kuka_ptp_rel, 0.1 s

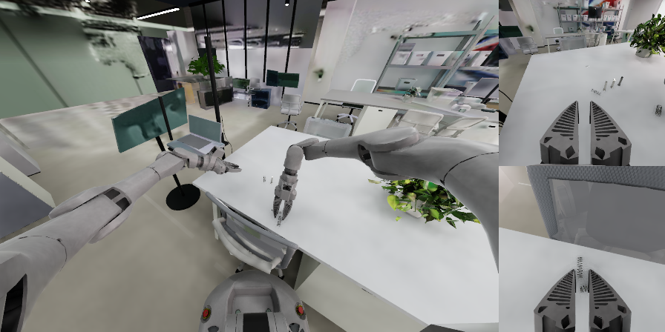R joints 33 -27 -121 -54 13 47 65, 449 -139 23, -32 14 -94, 37 93 1, 31. L joints 5 38 48 -64 -32 17 -46, 708 77 130, 43 -72 -54, -86 -51 0, 28. Base. Camera 53 25 667, 78 -2 -62, -2 -100 0

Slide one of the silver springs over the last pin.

R: PTP_REL {A1 -0.02, A2 -0.20, A3 0.00, A4 -0.25, A5 -0.11, A6 -0.04, A7 -0.12}
R: GRIP(32.4)
L: GRIP(30.1)
